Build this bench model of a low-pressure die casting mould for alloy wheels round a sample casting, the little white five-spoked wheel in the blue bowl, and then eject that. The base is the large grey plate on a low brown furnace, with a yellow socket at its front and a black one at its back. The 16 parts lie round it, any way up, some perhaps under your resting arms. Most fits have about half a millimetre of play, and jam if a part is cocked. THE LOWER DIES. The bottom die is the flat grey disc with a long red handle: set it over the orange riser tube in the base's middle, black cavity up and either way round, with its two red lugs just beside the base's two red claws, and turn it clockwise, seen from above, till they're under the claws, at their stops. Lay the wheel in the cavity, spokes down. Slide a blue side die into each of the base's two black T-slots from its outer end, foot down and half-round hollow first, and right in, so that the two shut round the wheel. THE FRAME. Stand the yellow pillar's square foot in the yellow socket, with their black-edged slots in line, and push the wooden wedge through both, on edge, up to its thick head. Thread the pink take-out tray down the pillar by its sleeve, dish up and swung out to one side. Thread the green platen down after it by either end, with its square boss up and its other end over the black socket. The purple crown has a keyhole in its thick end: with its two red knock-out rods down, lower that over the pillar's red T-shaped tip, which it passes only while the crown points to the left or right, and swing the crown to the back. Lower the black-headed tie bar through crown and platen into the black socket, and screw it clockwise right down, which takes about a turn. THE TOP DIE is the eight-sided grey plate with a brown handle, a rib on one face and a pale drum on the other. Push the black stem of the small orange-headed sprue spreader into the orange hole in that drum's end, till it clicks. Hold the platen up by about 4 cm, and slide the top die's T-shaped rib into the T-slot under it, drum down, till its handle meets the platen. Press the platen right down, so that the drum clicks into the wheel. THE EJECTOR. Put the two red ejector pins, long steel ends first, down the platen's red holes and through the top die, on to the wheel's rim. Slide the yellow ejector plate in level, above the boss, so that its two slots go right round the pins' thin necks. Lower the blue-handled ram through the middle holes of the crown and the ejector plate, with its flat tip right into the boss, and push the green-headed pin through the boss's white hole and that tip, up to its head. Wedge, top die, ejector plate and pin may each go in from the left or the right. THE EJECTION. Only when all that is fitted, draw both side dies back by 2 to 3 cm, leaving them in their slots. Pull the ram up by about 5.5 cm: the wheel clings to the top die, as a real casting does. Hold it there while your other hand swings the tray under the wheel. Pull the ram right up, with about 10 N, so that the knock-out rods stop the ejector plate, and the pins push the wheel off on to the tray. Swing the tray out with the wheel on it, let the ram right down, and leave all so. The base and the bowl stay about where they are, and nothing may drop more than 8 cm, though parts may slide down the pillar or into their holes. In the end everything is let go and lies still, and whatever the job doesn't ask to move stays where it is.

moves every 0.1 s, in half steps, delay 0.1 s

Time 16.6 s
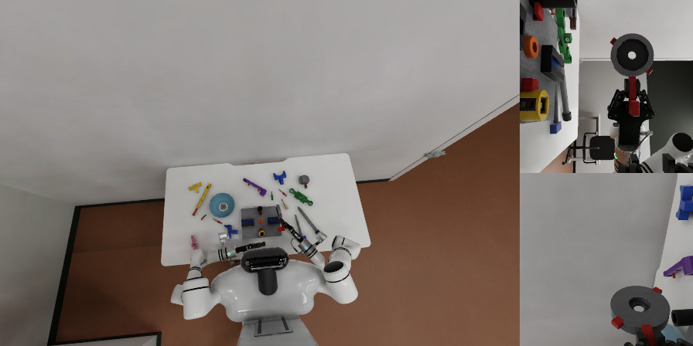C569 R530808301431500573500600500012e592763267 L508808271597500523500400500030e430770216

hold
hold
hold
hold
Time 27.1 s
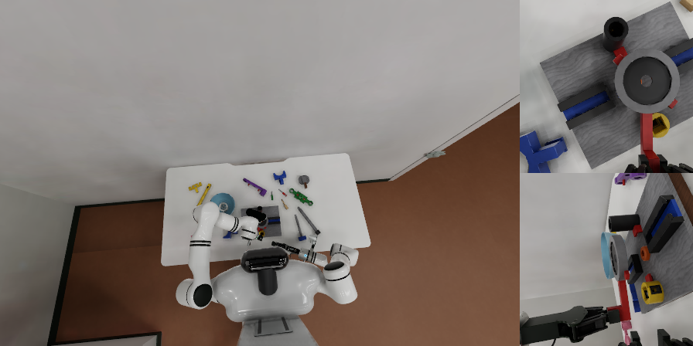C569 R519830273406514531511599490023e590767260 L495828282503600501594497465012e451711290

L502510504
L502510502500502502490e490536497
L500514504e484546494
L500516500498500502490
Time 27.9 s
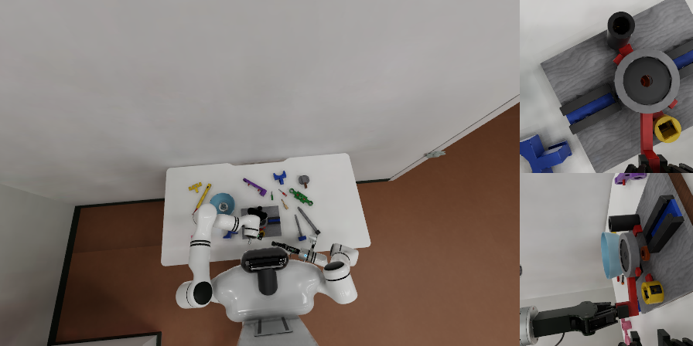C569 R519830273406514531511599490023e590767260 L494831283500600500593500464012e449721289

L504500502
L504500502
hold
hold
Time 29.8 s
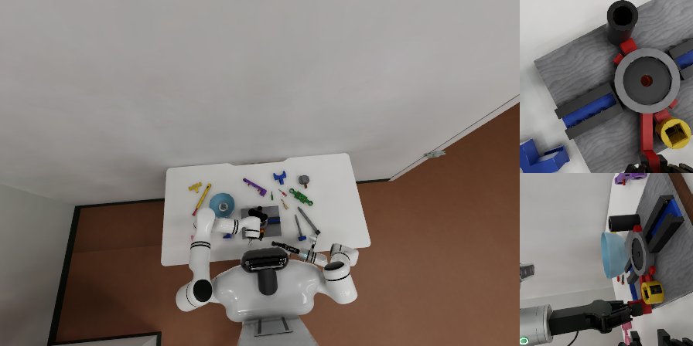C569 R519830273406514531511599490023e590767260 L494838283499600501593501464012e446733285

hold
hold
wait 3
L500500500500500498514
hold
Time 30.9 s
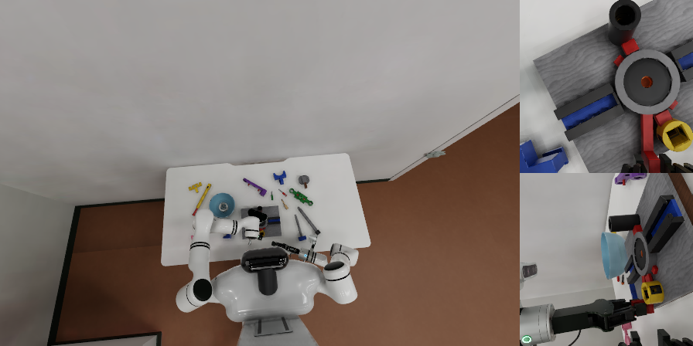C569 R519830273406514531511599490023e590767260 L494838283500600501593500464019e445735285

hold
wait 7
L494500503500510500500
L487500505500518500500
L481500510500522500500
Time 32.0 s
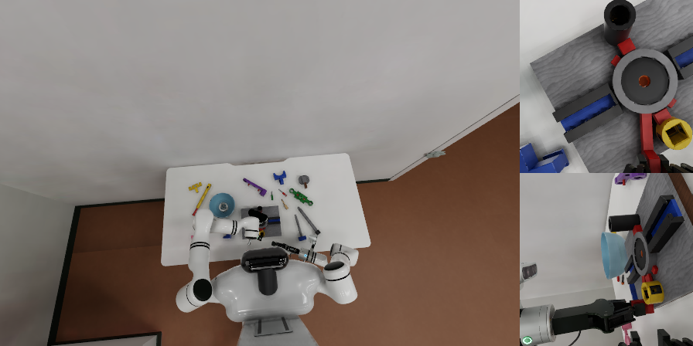C569 R519830273406514531511599490023e590767260 L494838283500600501591500459015e445735284

L479500512500524500500e477506494
L477500514500524502500e475510491
L479500512498522502500
L485500511500514500500
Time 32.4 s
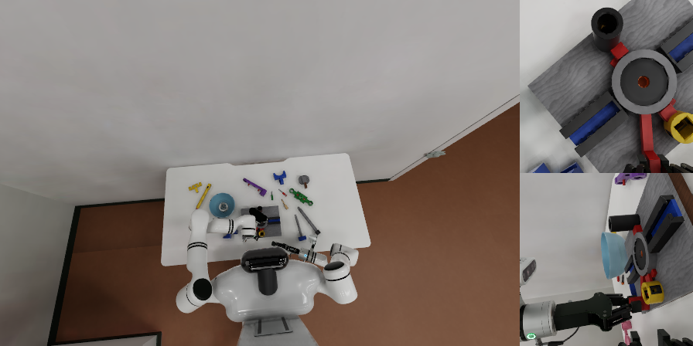C569 R519830273406514531511599490023e590767260 L490838285500600500580501440015e441735284

L489500511500510500500
L487500509500516500500
L487500513500516500500e483508492
L489500509500510500500e485514490
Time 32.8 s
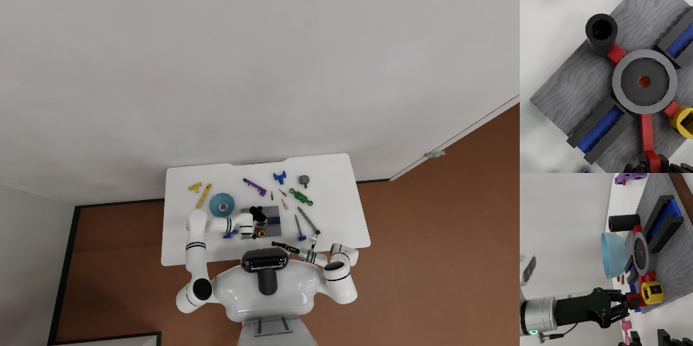C569 R519830273406514531511599490023e590767260 L488838288500600501573501431015e439734284

L491502507500506500500
L489500509500512500500
L491500509500508500500
L493500505
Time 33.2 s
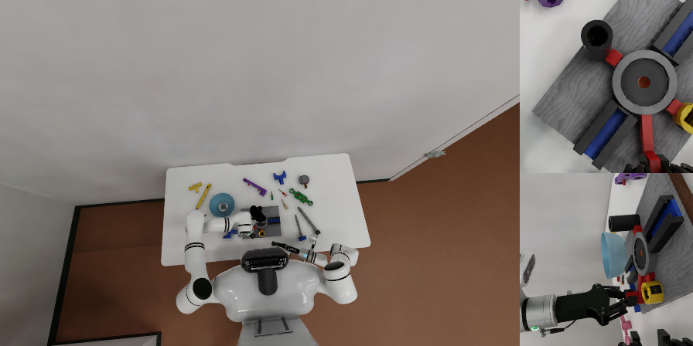C569 R519830273406514531511599490023e590767260 L487838289500600501569500427015e437735283

L496502502
L496500502
L496500502
L496500504
L496500502
L496500502
L496500502
L496500502
L496500502
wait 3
L498500502500500502509
L498500502500500502509
L500502500500500500506
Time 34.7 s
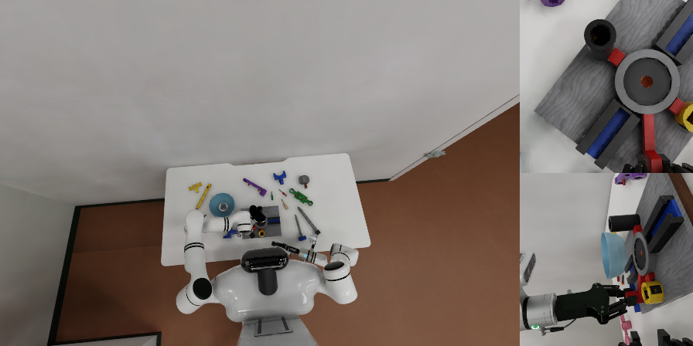C569 R519830273406514531511599490023e590767260 L485838289500600501569501427023e437735283

L504502498
L504500498
L504500498
L504500498
L504500498
L504500498
L504500498
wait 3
L502478498
L502456498
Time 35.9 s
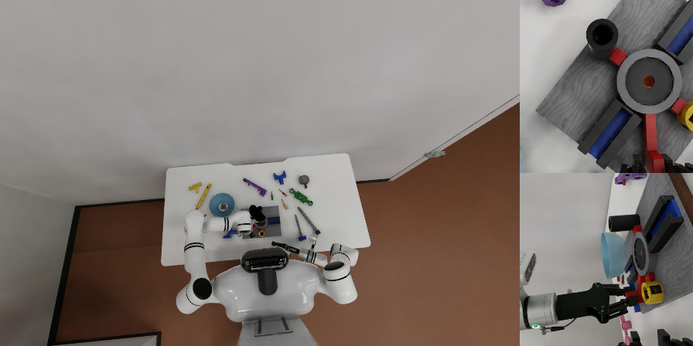C569 R519830273406514531511599490023e590767260 L486837289500600501569500427024e436734283

L495444508
L489444511502502498500
L467460527507502493505
L448474539511504487505
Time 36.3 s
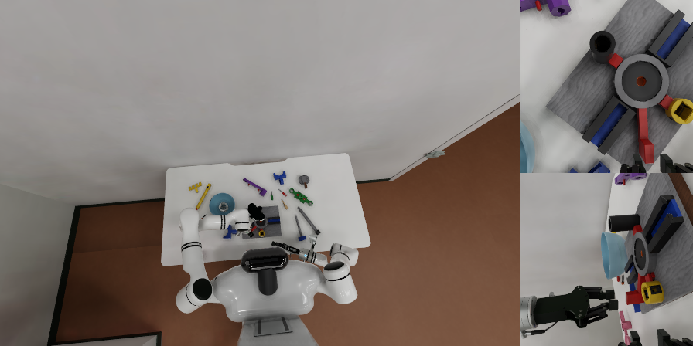C569 R519830273406514531511599490023e590767260 L484827291503600502567499426025e431728283

L459488526507500493500
L461490524507500493508
L454490534509504487508
L432490542511502487505e415490441
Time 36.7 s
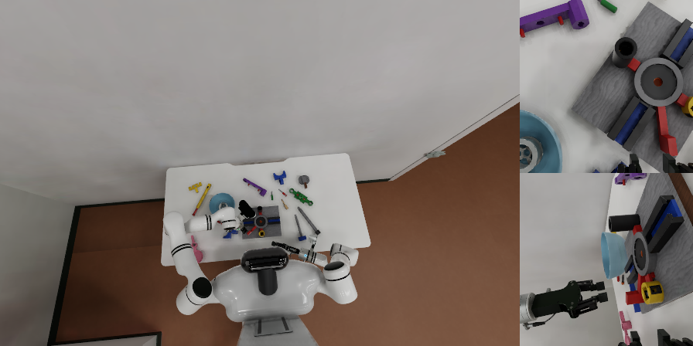C569 R519830273406514531511599490023e590767260 L475825297511599508565499424034e418725278

L457494526507498491500e448496461
L459498526507498491507
L450496535511504487507
L429498543511498487505
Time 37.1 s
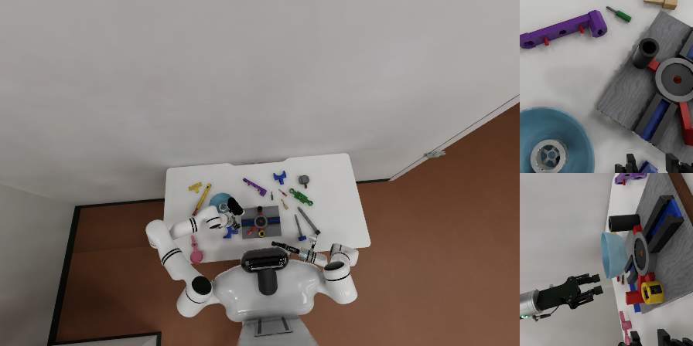C569 R519830273406514531511599490023e590767260 L466824303520597514562499421041e407723269

L453498528507496493500
L453502530507498493508
L448504535511504487508
L427506543511498487505
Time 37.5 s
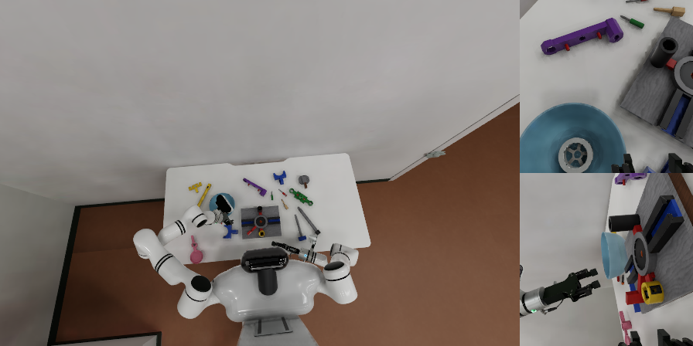C569 R519830273406514531511599490023e590767260 L456824309528594519559499419048e400722260

L453504528507496493500
L457506528507494493507
L461506526509500491507
L453510526507496493500
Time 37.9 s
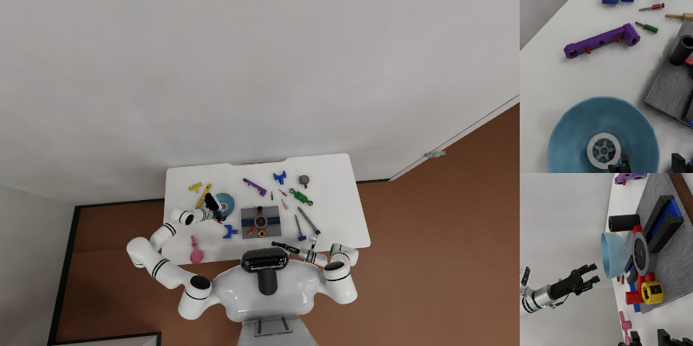C569 R519830273406514531511599490023e590767260 L448825314533591524558500419053e397723254

L466508521505498492500
L472506515503498494500
L483504508
L487502507500500496500
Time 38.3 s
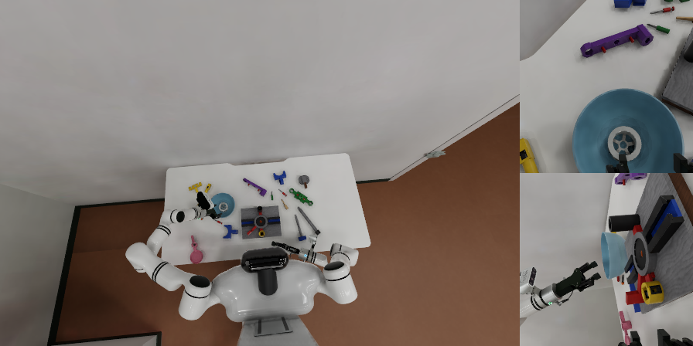C569 R519830273406514531511599490023e590767260 L441826318537589527559500419055e396728250

L489502509
L485504509502498496500
L489502507e501518490
L485504507502498498500
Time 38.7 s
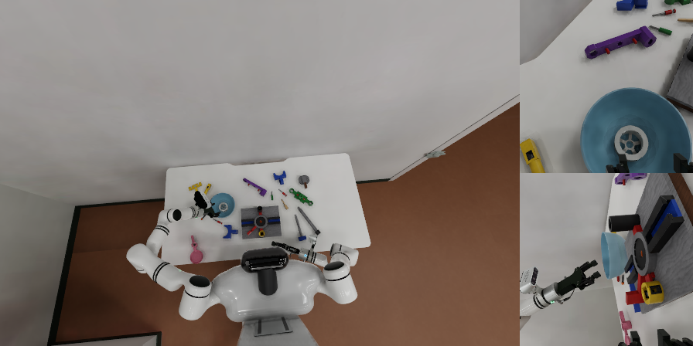C569 R519830273406514531511599490023e590767260 L439827320539587529558501419055e396730249

L487504509502500496500
L492502503
hold
hold
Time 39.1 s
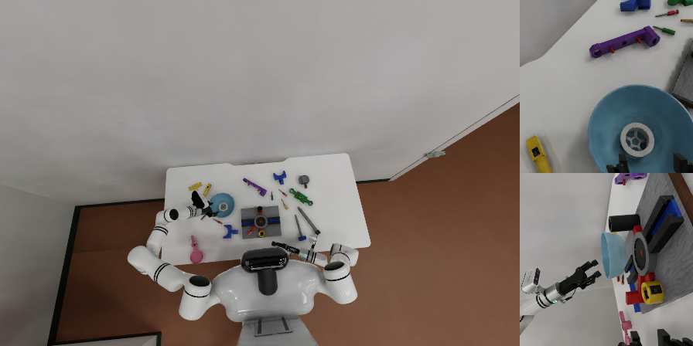C569 R519830273406514531511599490023e590767260 L437827321541586530558501418055e397733249

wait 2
L508516505
L515534512
L525548516
L526550517
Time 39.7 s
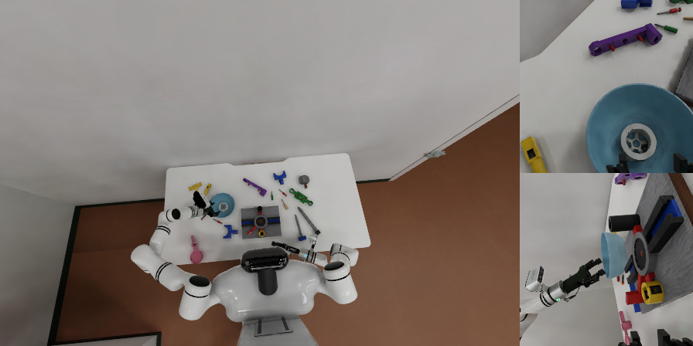C569 R519830273406514531511599490023e590767260 L440833322541586530558500419055e399736251

L521534510
L515526510
L513526513500500500500
L513524509
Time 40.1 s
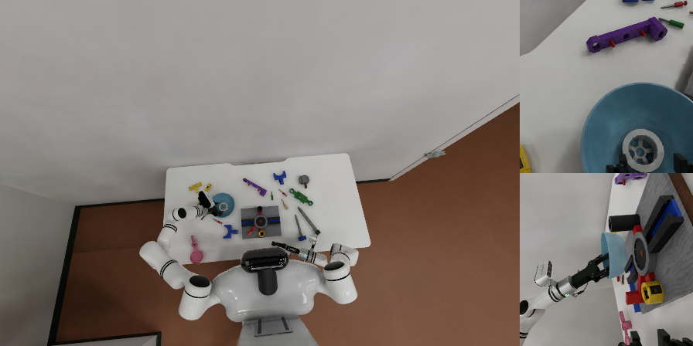C569 R519830273406514531511599490023e590767260 L443840324541586529558500419055e404741254

L513518509
L511516509
L509514509
L505510507
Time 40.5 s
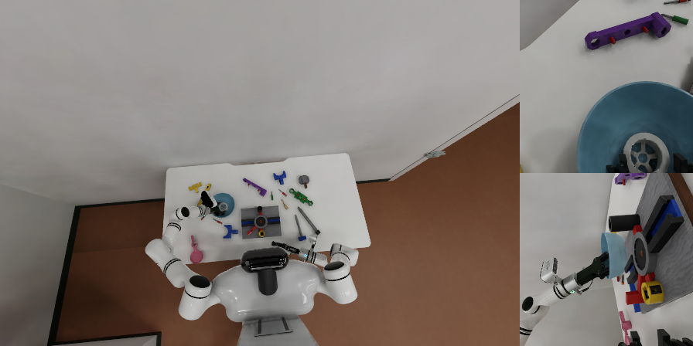C569 R519830273406514531511599490023e590767260 L445844325541586529558500419055e407744256

L507508507
L507508509
L507510509
L507508509
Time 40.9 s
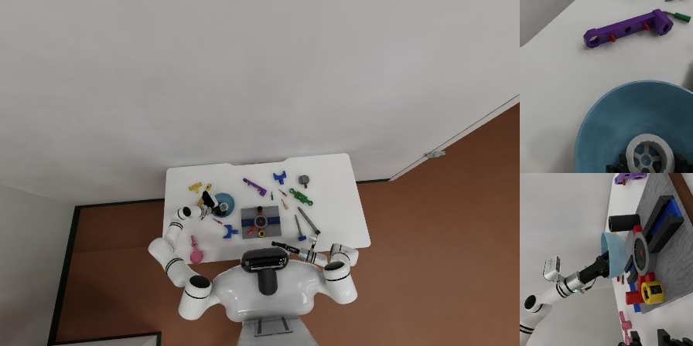C569 R519830273406514531511599490023e590767260 L446846326541586529558500419055e408746257

L506504505
L504498504
L502498504
L502498504e504508498
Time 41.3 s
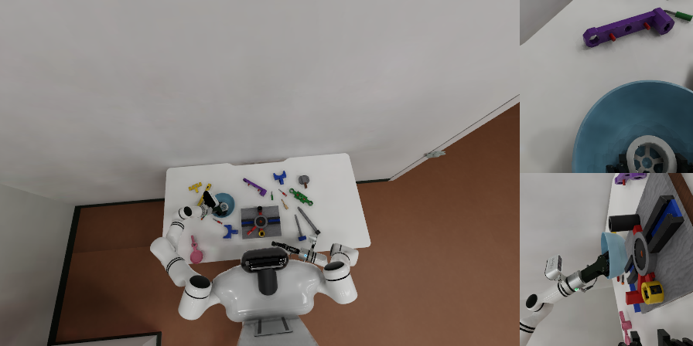C569 R519830273406514531511599490023e590767260 L446846326541586529558499419055e410746257

L502498504
hold
hold
hold
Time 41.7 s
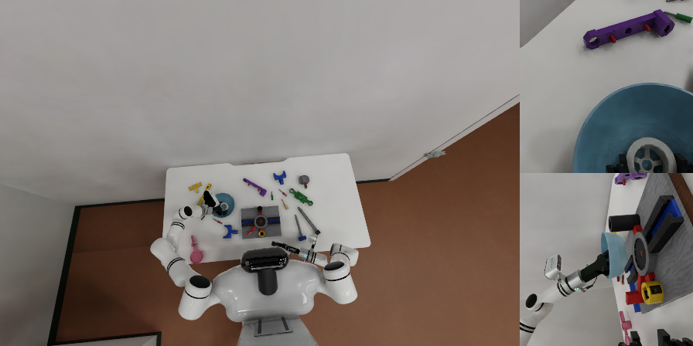C569 R519830273406514531511599490023e590767260 L447846327541586529558500419055e410747257

hold
hold
hold
hold
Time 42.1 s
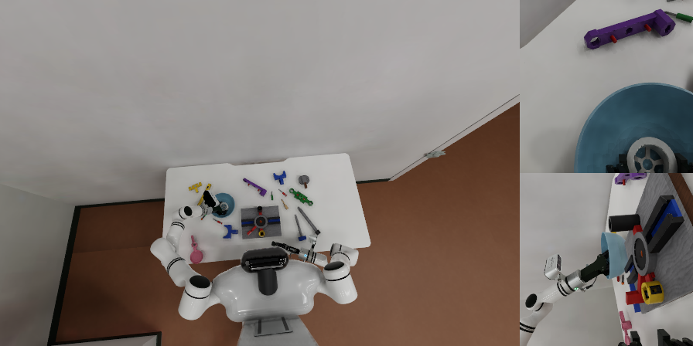C569 R519830273406514531511599490023e590767260 L447846327541586529558500419055e410747257

L500500498500500500460
L500500500500500500460
L498500500500500500460
L498500500500500500460
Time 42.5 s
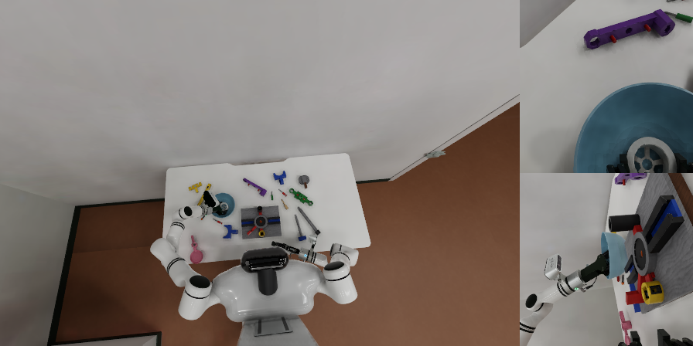C569 R519830273406514531511599490023e590767260 L447846327541586529558500419053e410747257

L500500500500500500460
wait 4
L500482500
L500462500
L498450502
